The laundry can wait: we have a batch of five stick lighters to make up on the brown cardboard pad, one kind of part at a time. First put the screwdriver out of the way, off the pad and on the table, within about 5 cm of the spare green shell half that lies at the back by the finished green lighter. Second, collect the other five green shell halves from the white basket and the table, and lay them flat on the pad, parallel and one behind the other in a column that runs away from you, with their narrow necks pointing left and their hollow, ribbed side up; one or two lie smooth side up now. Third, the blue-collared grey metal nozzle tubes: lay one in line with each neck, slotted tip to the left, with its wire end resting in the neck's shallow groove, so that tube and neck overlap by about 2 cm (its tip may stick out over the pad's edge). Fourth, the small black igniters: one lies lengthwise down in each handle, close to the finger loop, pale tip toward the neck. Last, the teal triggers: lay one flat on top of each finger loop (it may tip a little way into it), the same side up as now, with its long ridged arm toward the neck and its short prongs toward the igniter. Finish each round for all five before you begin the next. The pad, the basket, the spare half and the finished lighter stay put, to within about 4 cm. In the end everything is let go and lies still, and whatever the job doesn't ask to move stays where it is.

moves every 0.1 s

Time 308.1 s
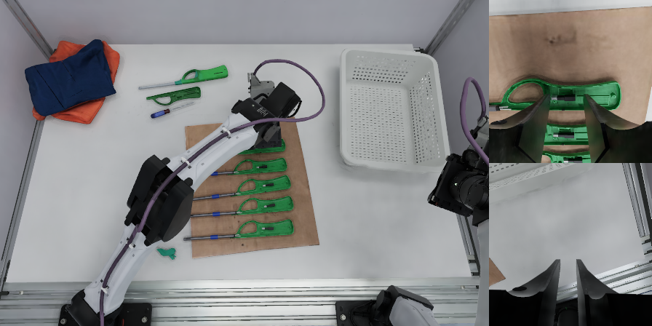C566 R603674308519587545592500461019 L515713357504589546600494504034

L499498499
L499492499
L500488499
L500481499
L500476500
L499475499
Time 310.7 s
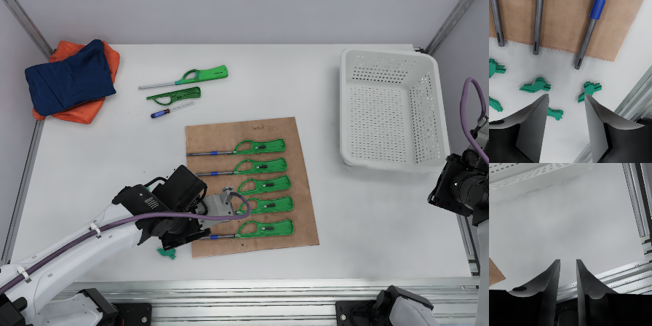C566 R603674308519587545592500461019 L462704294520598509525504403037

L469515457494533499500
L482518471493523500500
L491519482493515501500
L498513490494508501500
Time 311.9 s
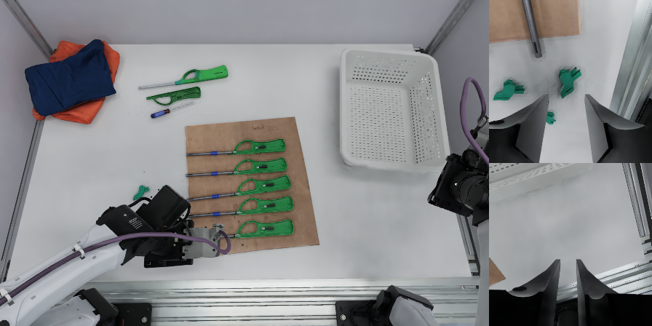C566 R603674308519587545592500461019 L457710286523597499501499400037

L499500498
L498500498
L498499499
L498499499
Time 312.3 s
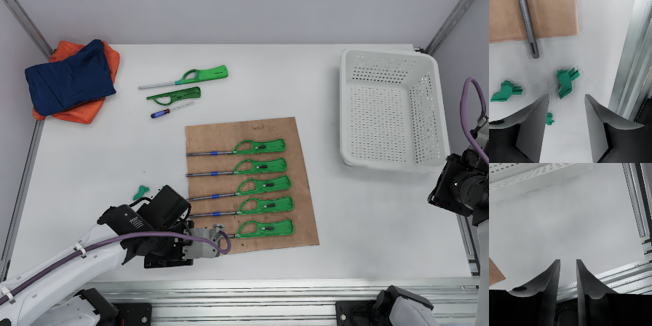C566 R603674308519587545592500461019 L457710285523597498501498400037

hold
hold
hold
hold
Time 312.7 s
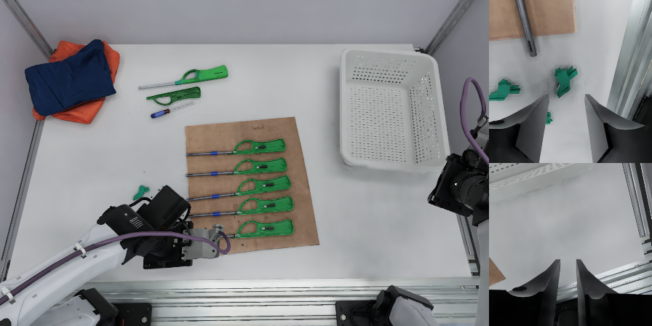C566 R603674308519587545592500461019 L456710285522598497501497400037

L501499501
L502507504
L503516505
L503520505
L503521504
L504515505
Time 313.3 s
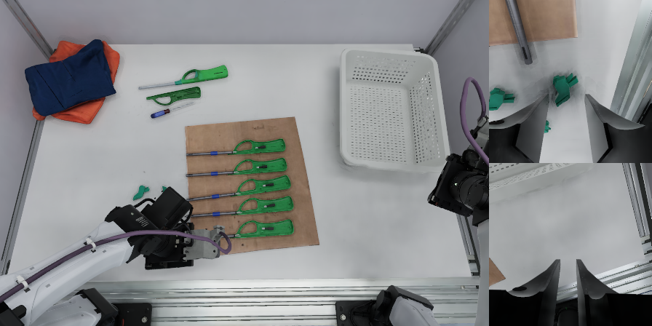C566 R603674308519587545592500461019 L456715285520598496501495400037

L505510506503501498500
L504508505503501498500
L502507503
L501506502
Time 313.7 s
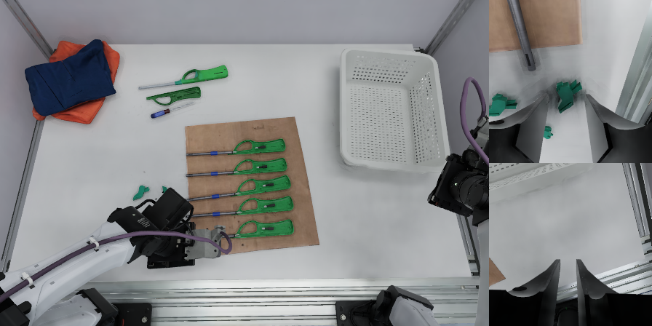C566 R603674308519587545592500461019 L457716285522598497501497400037

L501505502
L501504502
L501504502
L501503501
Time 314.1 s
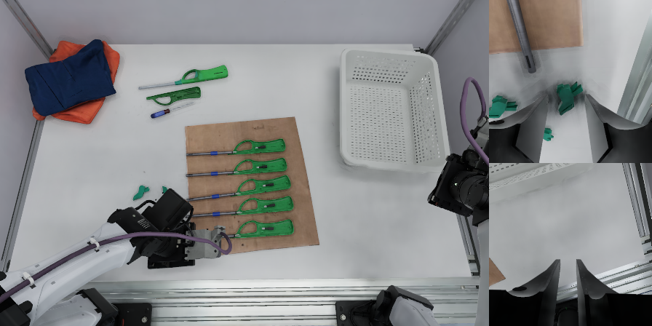C566 R603674308519587545592500461019 L457717286522598498501497400037

L501502501
L501502501
L501502502
L501500502
L501499501
L501499501501501500472
L501499501501501500472
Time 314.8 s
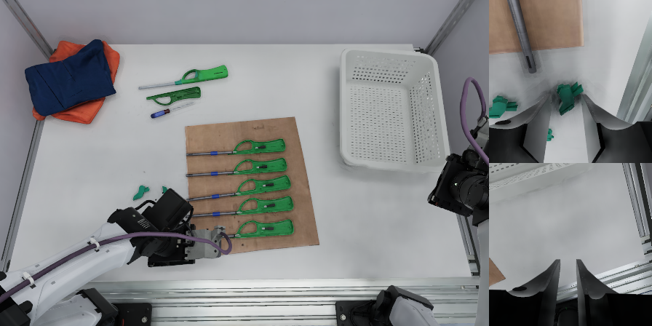C566 R603674308519587545592500461019 L457717286522597498501498400029

L500499501500500500480
L500499501500500500494
L500499501500500500494
L500499501500500500494
L501492501
L501485501
L511468503
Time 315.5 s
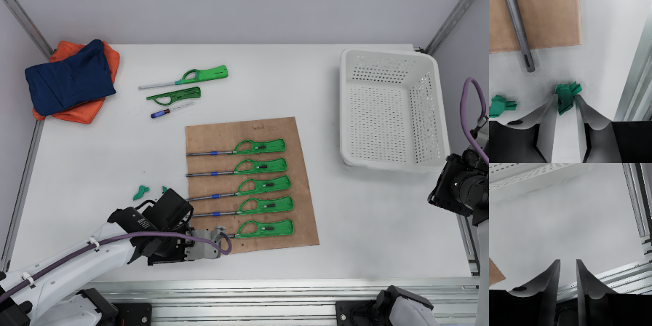C566 R603674308519587545592500461019 L457716285521598497501497400016

L523452507
L549452514502498498490
L567464514501496499490
L576482512498490501490
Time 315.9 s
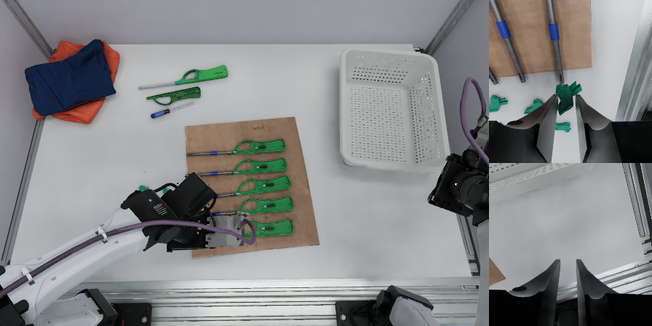C566 R603674308519587545592500461019 L473704292526597499497500400015

L579490514497485501490
L576491518499481499490
L575490520501480497490
L559502516501482498490
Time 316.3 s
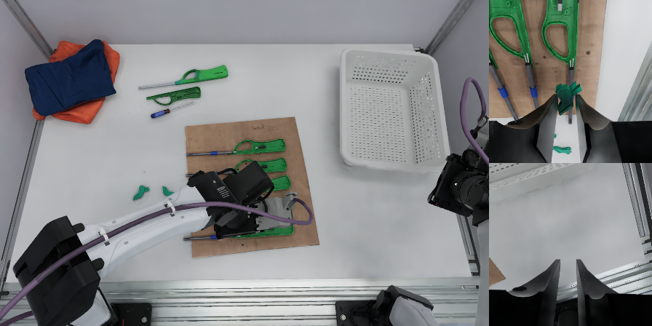C566 R603674308519587545592500461019 L497703298526597499509497400015

L546513513501485498490
L527518508501489499490
L518516507502492499490
L515504507504495497490
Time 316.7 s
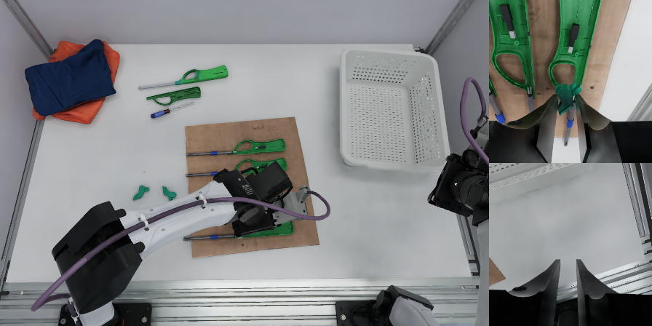C566 R603674308519587545592500461019 L503711299524597499517495402015

L514498506504496497490
L512495505504497497490
L509495504503497498490
L509495503503498498490
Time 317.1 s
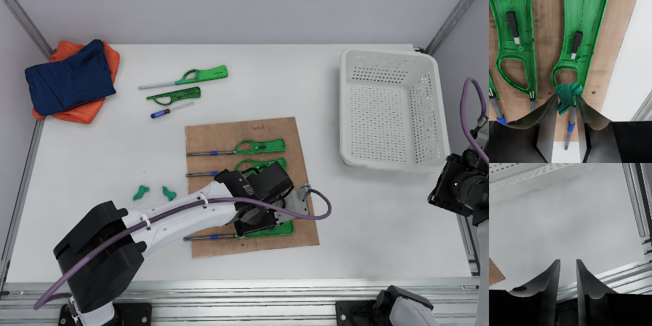C566 R603674308519587545592500461019 L504711300525597500519496402015

L509496503503498498490
L508496503503498498490
L507496503502498498490
L504497503
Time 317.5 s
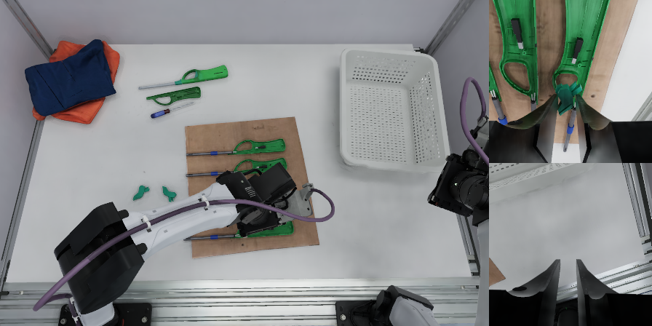C566 R603674308519587545592500461019 L506710300526597503520497402015

L502498502
hold
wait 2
L500505500500501499490
L502509501500502497490
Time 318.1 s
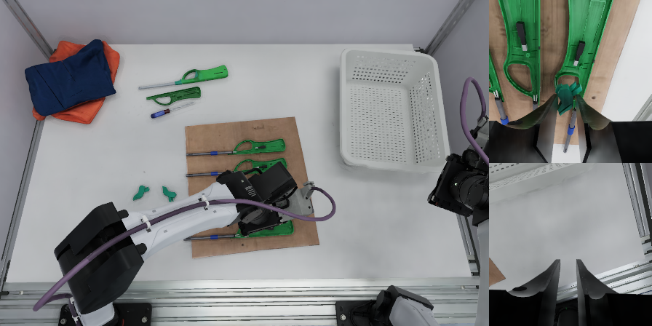C566 R603674308519587545592500461019 L507710301527596504521498402015

L501512501500502497490
L498514499
L494515496
L493515496
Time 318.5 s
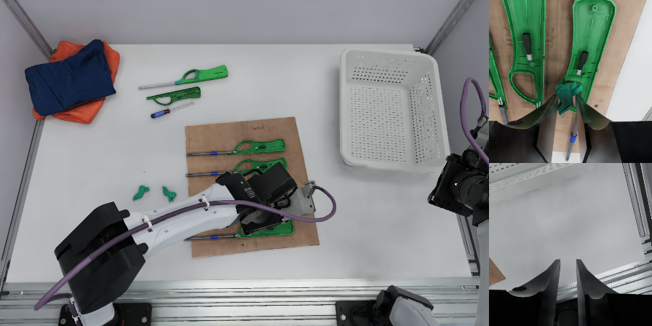C566 R603674308519587545592500461019 L509711302530595506521500402015

L493513496498502501490
L493512495497502501490
L492510495497502501490
L492510495497502502490
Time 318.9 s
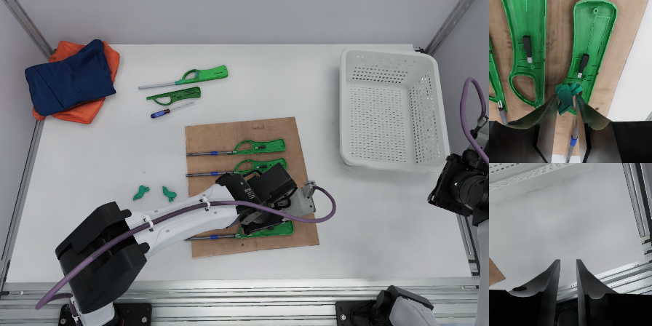C566 R603674308519587545592500461019 L509711302531595506521500402015

L492510495497502502514
L491510495497502502511
L492509495497502502509
L495505496
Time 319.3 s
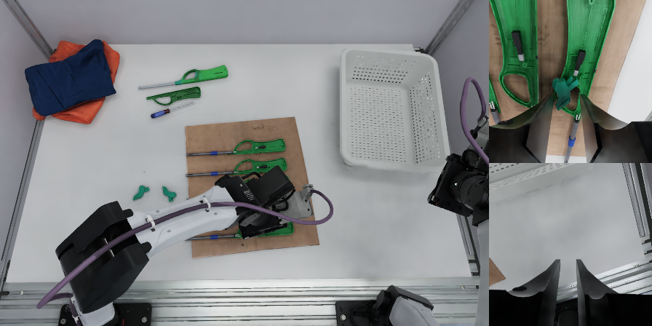C566 R603674308519587545592500461019 L508714301530595504519498402026

L498502499
hold
L499497500
L499495500
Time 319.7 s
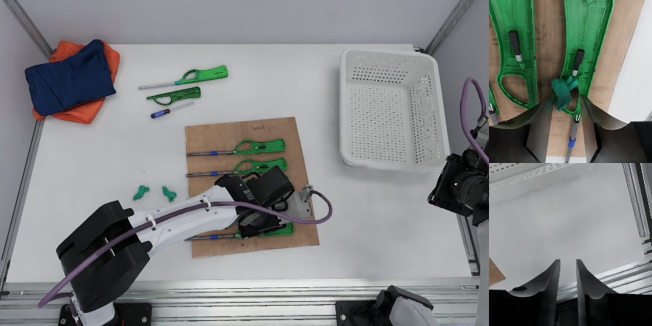C566 R603674308519587545592500461019 L507714301530595503518497402026

L500490500
L500485500
L500478500
L501472501
L504465502
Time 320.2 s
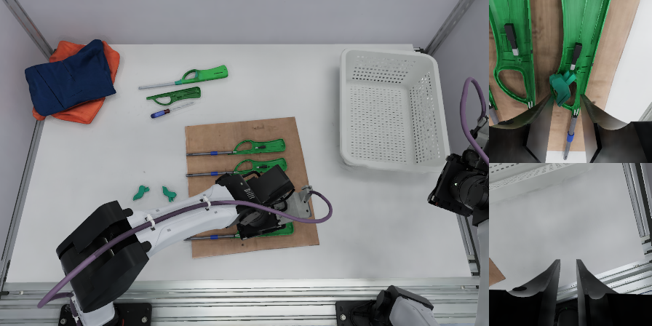C566 R603674308519587545592500461019 L506713300527596501518496402026

L504462502502499497500
L495466505502497497500
L487470507502495497500
L467474514503488496500
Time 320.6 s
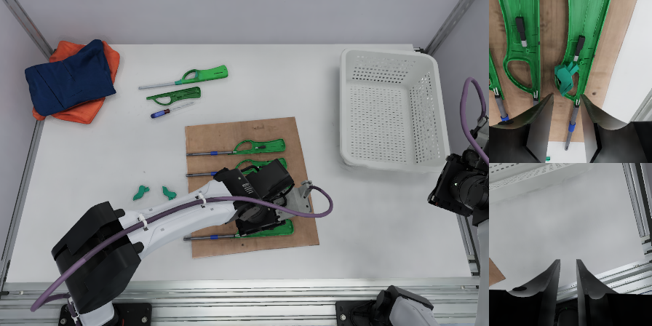C566 R603674308519587545592500461019 L505708302528596502521496402026

L449479518503483497500
L430485521503476497500
L426485527504471496500
L425486529505467496509
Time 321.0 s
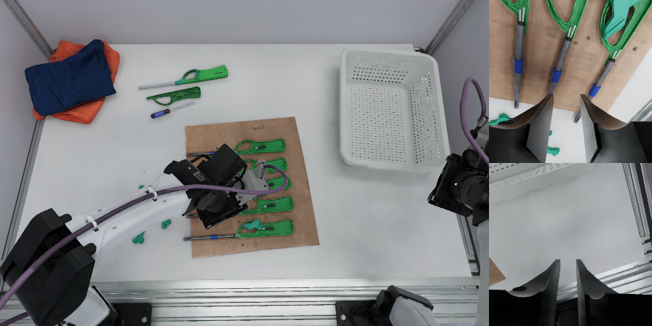C566 R603674308519587545592500461019 L481707306526596507543496410027

L426487531506465496509
L427489531506464497510
L426491530506463498500
L430493530506464499500
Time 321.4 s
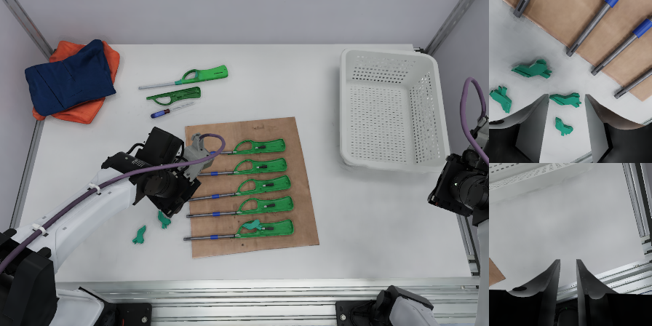C566 R603674308519587545592500461019 L456707314523596518573496431037

L434495528506465499500
L446498526506471500500
L456500524506475500500
L474503520505484501500
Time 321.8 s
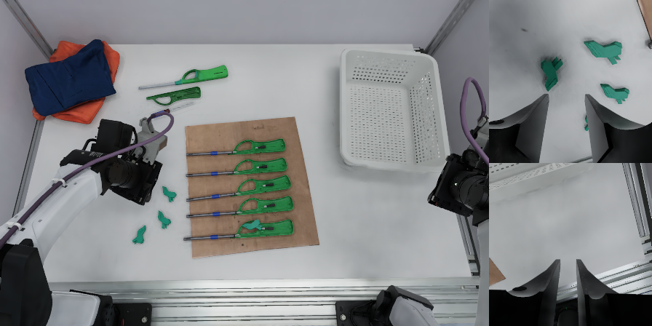C566 R603674308519587545592500461019 L438708320517595526590496456037

L488507517504490501500
L496507511503495501500
L498505507502496502500
L498500505502496502500
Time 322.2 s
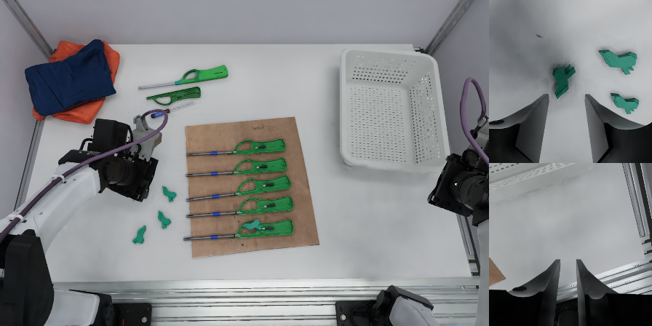C566 R603674308519587545592500461019 L437710322516595528591497458037

L498498505502496502500
L497498504502496502500
L497498504502496502500
L498498503501497501500
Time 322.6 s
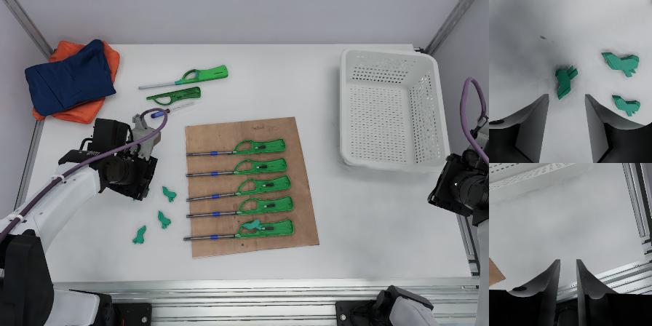C566 R603674308519587545592500461019 L436710323515594529592498460037

L499498502
L500498501
L500498501
L500498501
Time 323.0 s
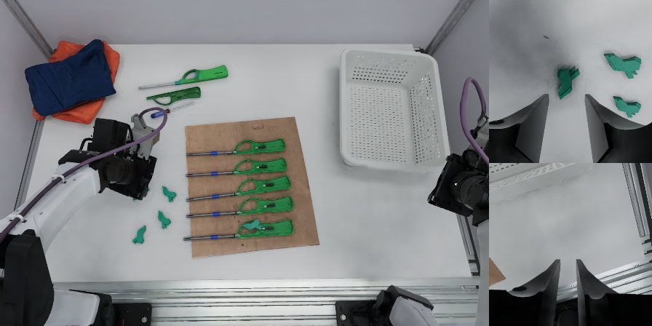C566 R603674308519587545592500461019 L436710323514595530592499462037

L500498501
L500498501
L501498501
L501498501
L501498501
L500498501
L500498501
L501498501
L501507501501502500500
L501516502
L501519502501503500500
L500522499
L500520495
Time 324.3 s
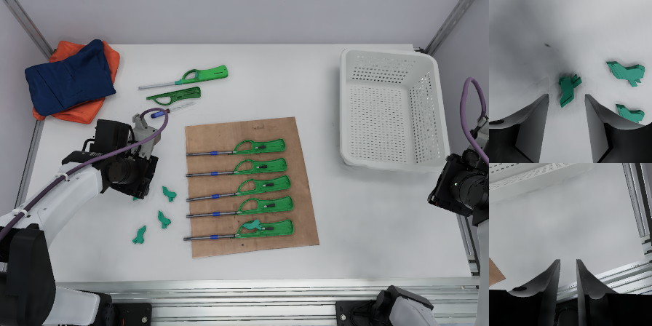C566 R603674308519587545592500461019 L436713324514594531592499461037

L500517495
L500513496
L500513496
L500512494
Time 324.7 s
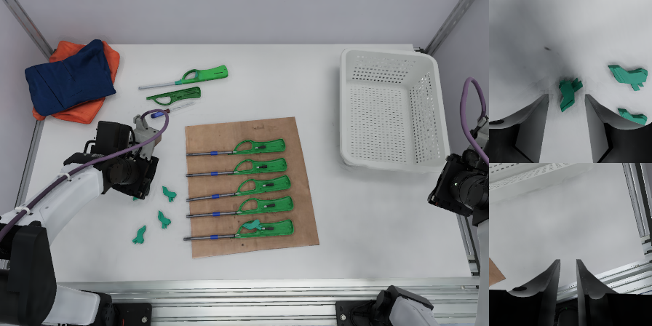C566 R603674308519587545592500461019 L436714325514594532592499461037

L500512493
L499511493
L499511493497502500500
L500509493
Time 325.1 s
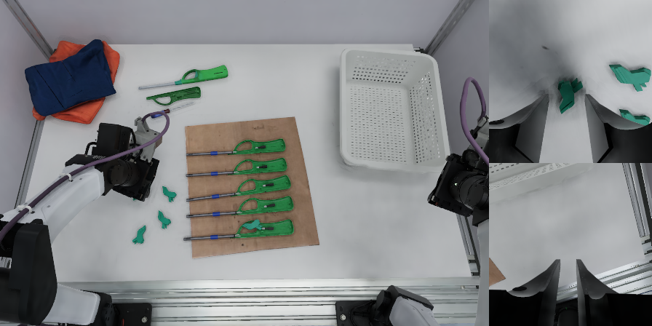C566 R603674308519587545592500461019 L436715324514594531592500461037

L501506496
L501502498
hold
hold
